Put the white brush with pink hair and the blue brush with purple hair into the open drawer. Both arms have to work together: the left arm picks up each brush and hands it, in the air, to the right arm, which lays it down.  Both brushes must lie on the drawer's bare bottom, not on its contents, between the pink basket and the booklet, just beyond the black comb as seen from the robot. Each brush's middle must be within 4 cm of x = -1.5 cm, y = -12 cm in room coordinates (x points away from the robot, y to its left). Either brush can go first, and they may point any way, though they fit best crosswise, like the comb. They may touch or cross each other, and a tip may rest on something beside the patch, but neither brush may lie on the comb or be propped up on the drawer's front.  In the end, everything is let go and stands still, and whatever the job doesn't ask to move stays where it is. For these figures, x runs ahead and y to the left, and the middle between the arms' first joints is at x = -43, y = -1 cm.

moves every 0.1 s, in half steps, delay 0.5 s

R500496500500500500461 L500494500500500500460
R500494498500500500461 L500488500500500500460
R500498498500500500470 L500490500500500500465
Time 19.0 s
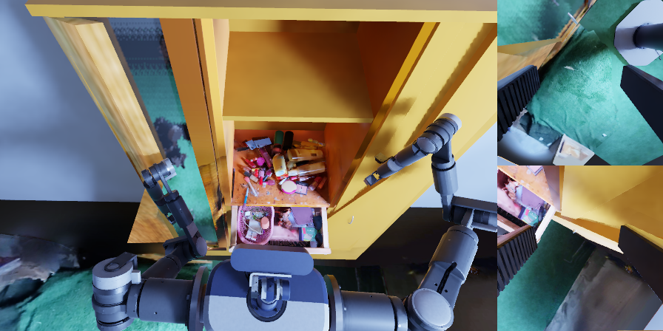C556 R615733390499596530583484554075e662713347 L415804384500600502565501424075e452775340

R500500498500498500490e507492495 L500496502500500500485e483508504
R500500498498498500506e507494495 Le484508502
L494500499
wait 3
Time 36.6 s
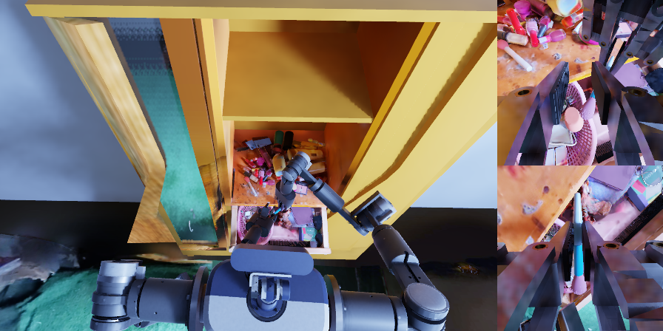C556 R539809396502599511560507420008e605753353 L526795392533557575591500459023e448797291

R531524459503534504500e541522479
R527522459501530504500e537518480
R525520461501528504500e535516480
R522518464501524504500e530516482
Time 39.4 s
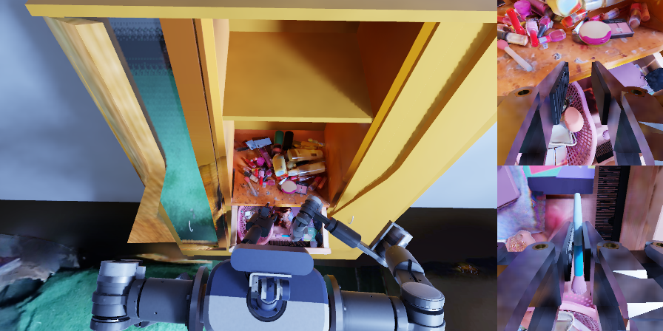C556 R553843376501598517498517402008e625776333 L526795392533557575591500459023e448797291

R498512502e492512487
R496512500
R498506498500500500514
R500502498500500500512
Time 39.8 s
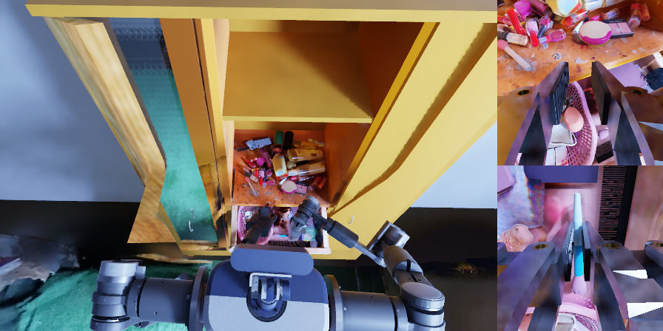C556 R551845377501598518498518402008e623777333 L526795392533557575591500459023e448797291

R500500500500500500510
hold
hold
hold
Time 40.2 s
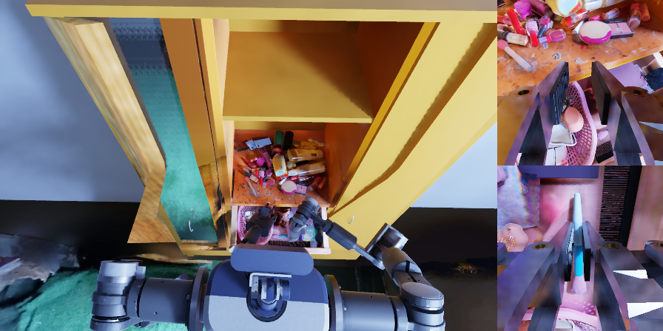C556 R550848377502598518499518402009e622778331 L526795392533557575591500459023e448797291

R500488498
R500478496
R498480498
R498478498500500500513
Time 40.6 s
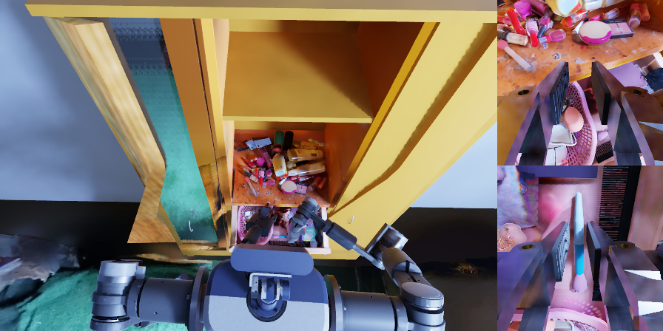C556 R550848377501598517499517402018e622778331 L526795392533557575591500459023e448797291

R499474496500500500513
R498478498502500500509
R498490500
hold
hold
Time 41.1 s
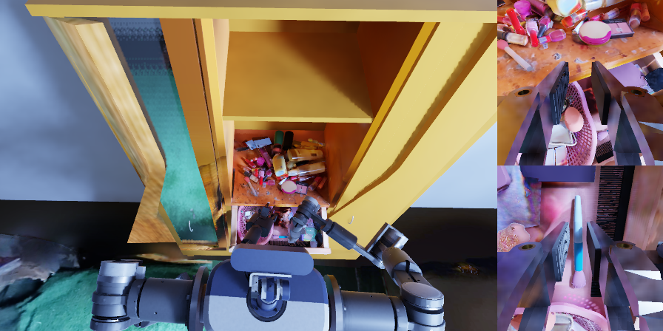C556 R551845376502598517499517402019e622778332 L526795392533557575591500459023e448797291

hold
hold
L500504502498498500500e501500504
L501514510496492500500e504498517
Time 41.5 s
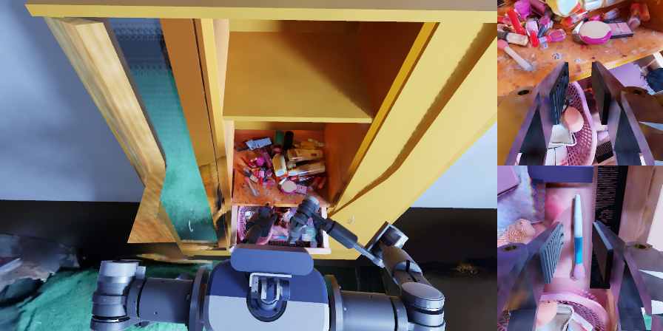C556 R550842376502598518499518402029e622777332 L526795392533557575591500459023e448797291

L502526520492484497500e506496533
L496532532492478499500e510492548
L488534545492470499500e513488560
L481532554494464497500e514482568
L472526561498460498500e515480572
L462516564502458498500e515476572
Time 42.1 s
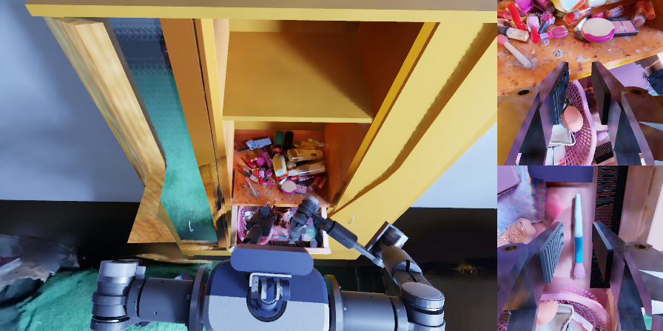C556 R550842376502598518499518402029e622777333 L526798393530559575593498464023e449797293

L456504565506458499500e516474568
L454494563510460499500e515472562
L457488555510466497500e512474552
L467486542510474497500e509480539
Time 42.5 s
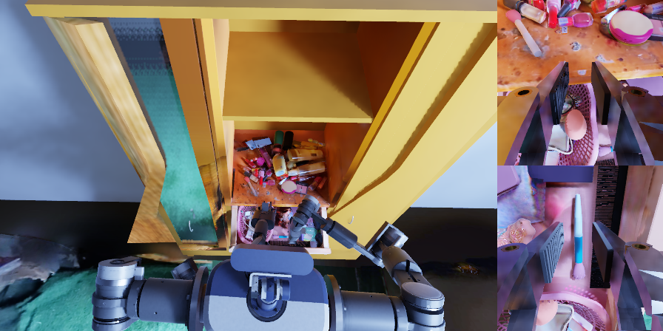C556 R550842376502598518499518402029e622777333 L522806402513563576599493488023e451794305

L479490526508484499500e507486525
L493494511504494500500e505494511
L498498502
hold
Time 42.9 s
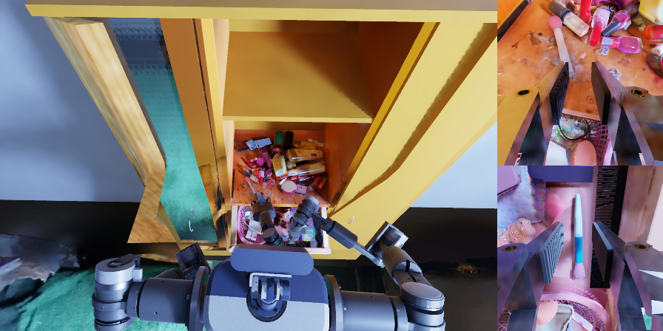C556 R550842376502598518499518402029e622777333 L513807414491560579598491518023e454790317

hold
hold
L498506502500500500506
L496514503500502500506
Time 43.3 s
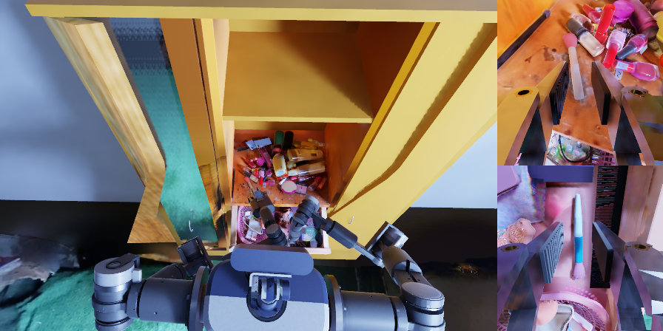C556 R550841376502598518499518402029e622777333 L509806419483557581596489527023e455788321

L496518501498500502505
L498516500e509506473
L502514500e512506469
L503518494
L500516498
L502514500
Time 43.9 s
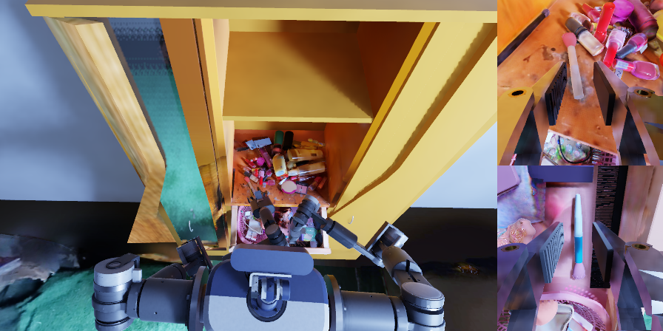C556 R550841376502598518499518402029e622777333 L509807419484557581596489527027e454788321

L500508500500500500494
L500504498500500500494
L500502500500500500488
L500500500500500500488
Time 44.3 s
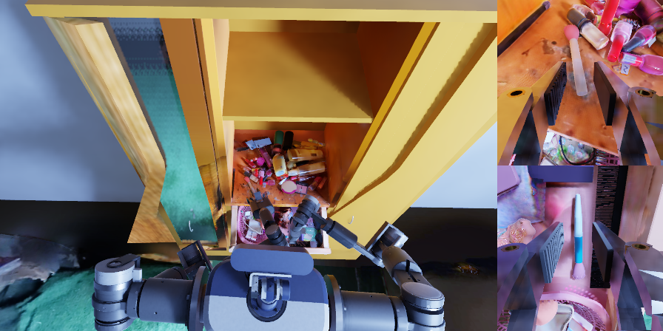C556 R550841376502598518499518402029e622777333 L508810419483557580596490528028e455789318

L500500500500500500490
L500500500500500500493
L500500500500500500494
L500500500500500500495
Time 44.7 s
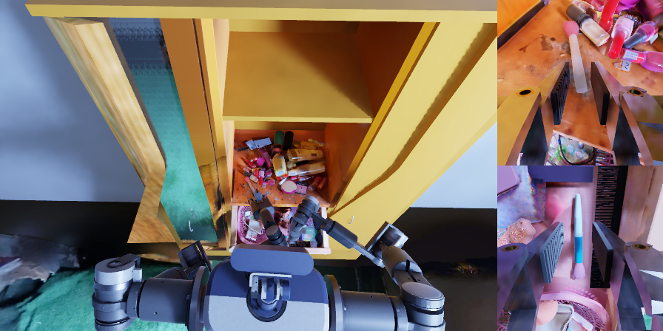C556 R550841376502598518499518402029e622777333 L509811419483557580596490528020e455789317

L500500500500500500495
L500500500500500500495
L500500500500500500504
L500490500
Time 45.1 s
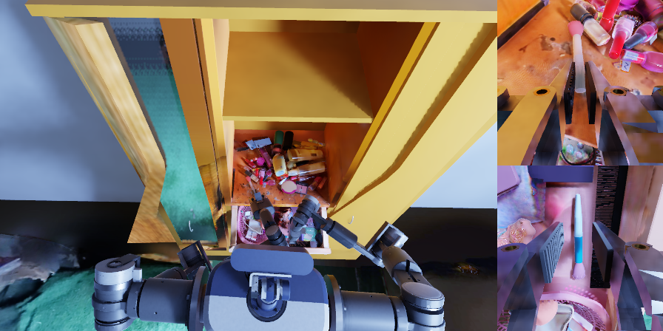C556 R550841376502598518499518402029e622777333 L509811419483557580596490528009e455789317

L500480500
L500476498
L502474496
L500474496
L500476496
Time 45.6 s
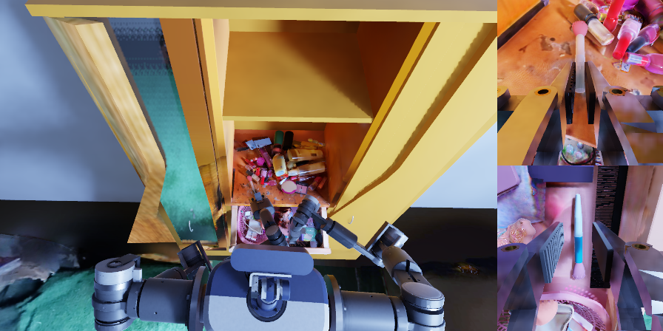C556 R550841376502598518499518402029e622777333 L509811419483557580596490528009e455789317

L500486498
L502494500
hold
hold
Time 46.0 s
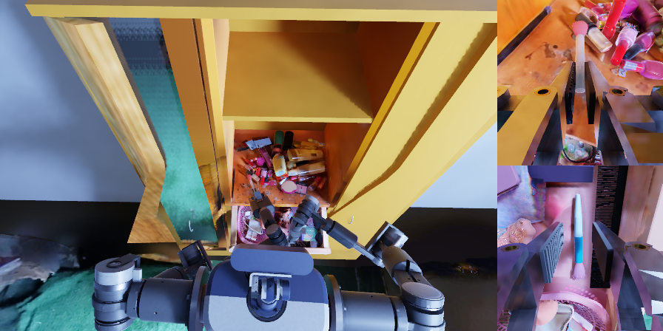C556 R550841376502598518499518402029e622777333 L508807419483557580596490528009e456788318

hold
hold
R497478512496500500500e492488517
R484418532490498499500e465456554
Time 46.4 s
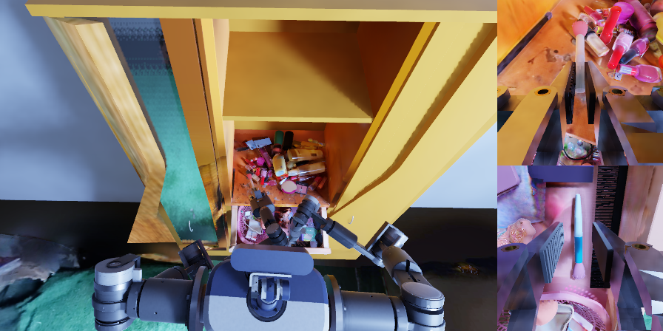C556 R550841376502598518499518402029e621777333 L509805418483557580596490528009e457788318

R466346548484494500500e439416589
R450298544481486504500e421386601
R448298526483482504500e425382588
R463354510490486503500e445414556
R481434506498494502500e475460523
R494484503
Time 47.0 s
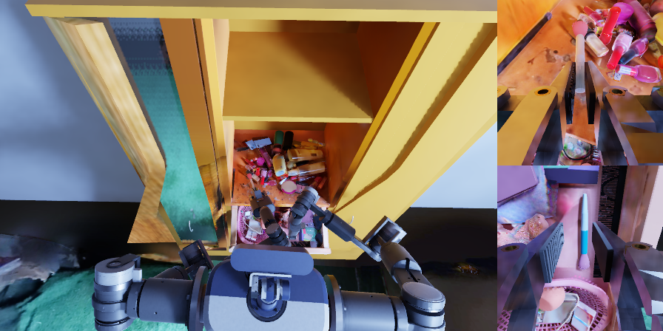C556 R549831378503599511500511401029e617771339 L509805418483557580596490528009e457788318

hold
hold
hold
L499494494510512513500e481514488
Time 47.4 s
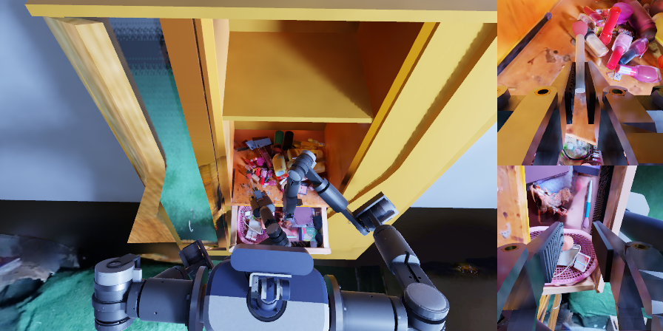C556 R541798382501600501510501400029e605753354 L509804418483557580596490528009e457788318

L507484477527536546500e450540462
L523484444538552569500e427554441
L530496433529544556500e436544446
L515508462511520526500e467520472
L499508490501504504500
hold
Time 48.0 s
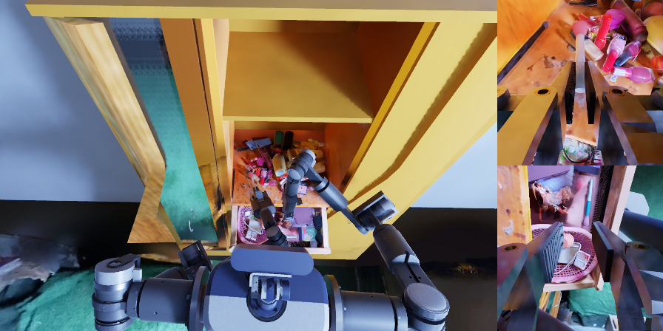C556 R540797382501600501510501401029e604752354 L510802417485550585598497519009e455789316

hold
hold
hold
L502500500502502502500e498500500
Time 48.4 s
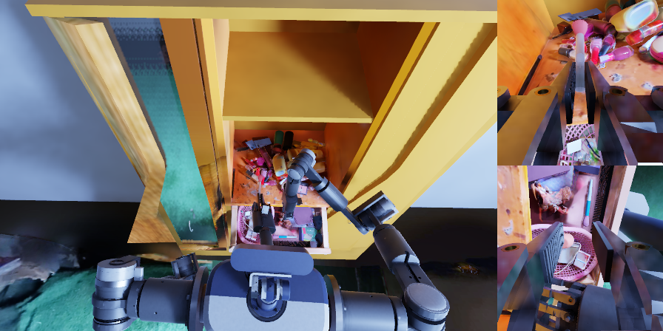C556 R540797382501600501510501401029e604752354 L514800409494532595596526498009e445796308

L507502505503508508500e488504499
L513506512504518515500e474510497
L519508512507528523500e458514495
L519510510509534529500e444516493
L523510507512540534500e435518490
L524510499517544538500e427518487
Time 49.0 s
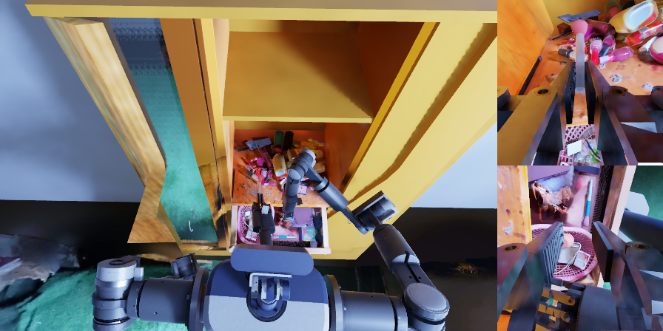C556 R540797382501600501510501401029e604752354 L514800409494531595596526497009e445796308

L524510485521546541500e419516484
L523510473525546543500e416512482
L523510459527548544500e414510479
L523512446529548542500e412506477
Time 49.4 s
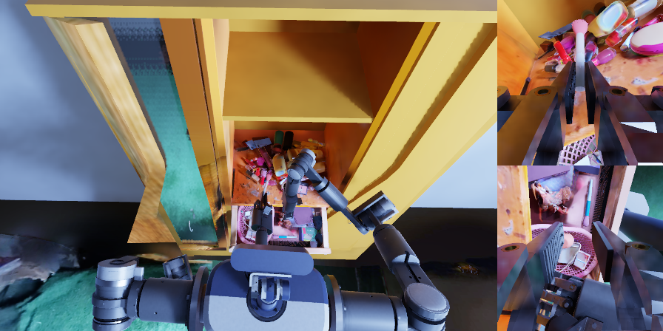C556 R540797382501600501510501401029e604752354 L520801411512526596586545477009e435799307

L518510438532546538500e414502477
L513510429532544536500e420498476
L507510426530538532500e426496477
L503510430527534525500e436494480
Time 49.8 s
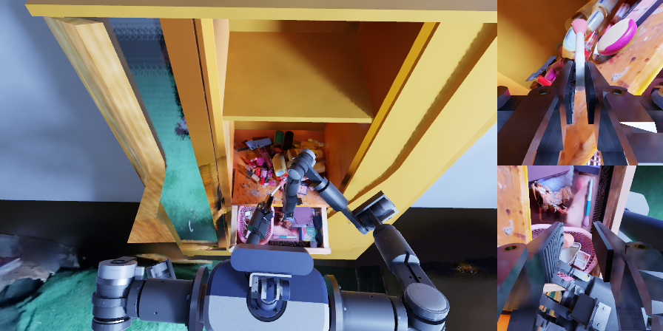C556 R540797382501600501510501401029e604752354 L527801407538517591556573462009e420802304

L502508438524528521500e448494484
L498508453516520516500e461494487
L499506472509512509500e477496493
L497502488504504502500e490498497
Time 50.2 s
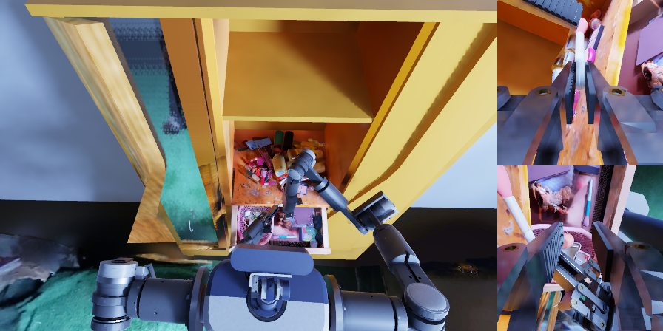C556 R540797382501600501510501401029e604752354 L533802393563512576521593469009e404803299

hold
hold
hold
hold
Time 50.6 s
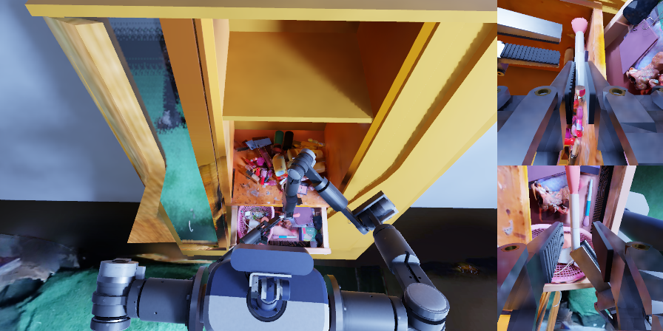C556 R541797382501600501510501401029e604752354 L534803381575510565503598481009e394802296

R502514500e504508497
R504540499e512522487
R505548495e512526485
R505528495e507514491
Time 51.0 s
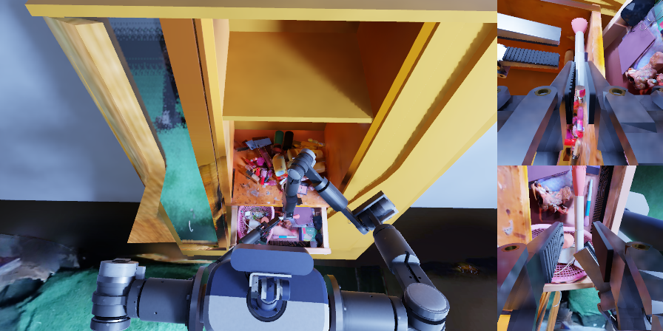C556 R541797382501600501510501401029e604752354 L533803381575510565502598482009e393801296

R502508498
hold
hold
hold
R500500500500500500494
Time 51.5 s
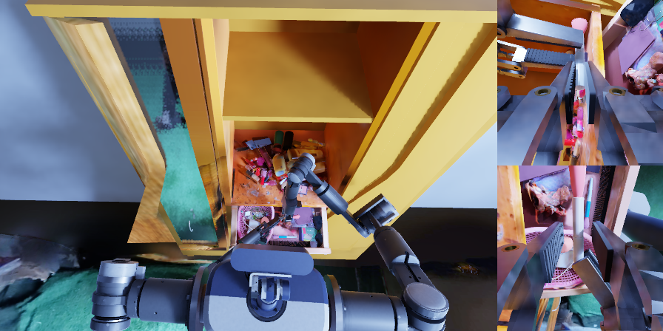C556 R541803382500600501510501400029e606755353 L533803380575510565502598482009e393801296

R500500500500500500494
R500500500500500500488
R500500500500500500488
R500500500500500500489
R500500500500500500492
R500500500500500500493
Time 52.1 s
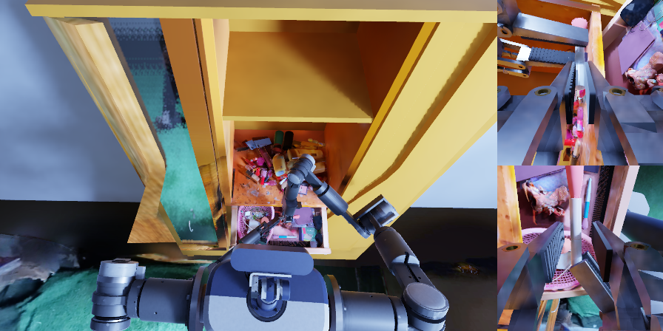C556 R541804382500600500510500400026e606756352 L533803380575510565502598482009e393801296

R500500500500500500495
R500500500500500500495
R500500500500500500504
hold
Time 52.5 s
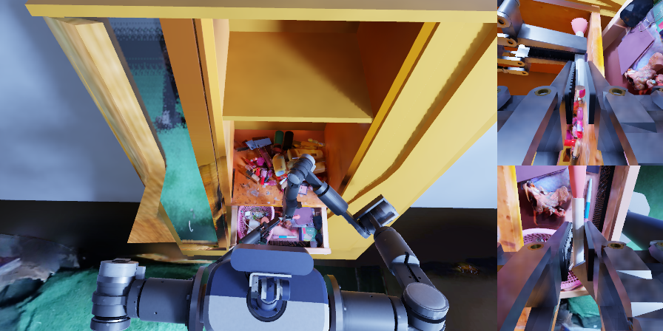C556 R541804382500600501509500400011e606756352 L533803380576510565502598482009e393801296

hold
hold
L500500500500500500516
L500500500500500500516
L500500500500500500513
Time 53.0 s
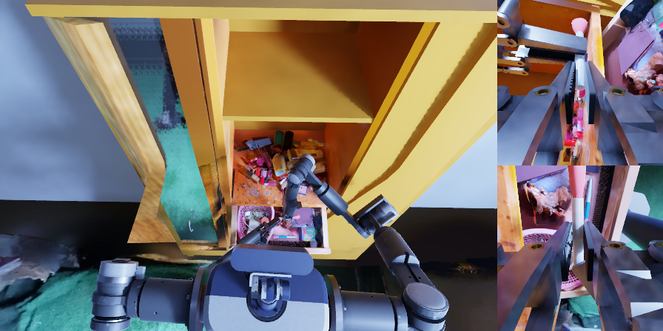C556 R541804382500600501509501400011e606756352 L533803380576510565502598482009e393801296

hold
hold
hold
hold
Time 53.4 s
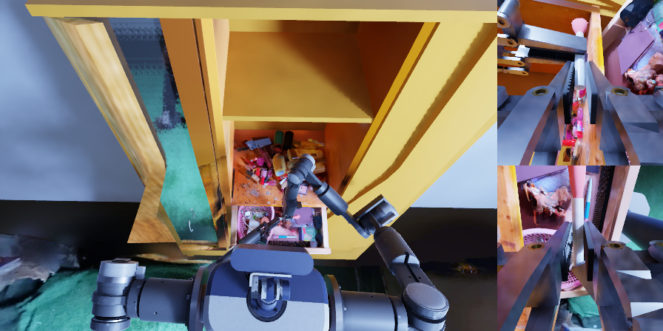C556 R541804382500600501510501400011e606756352 L533803380576510565502598482011e393801296

L501498492
L502498484
L502498482e514506455
L502496484e518506448
L502496484
L502494486
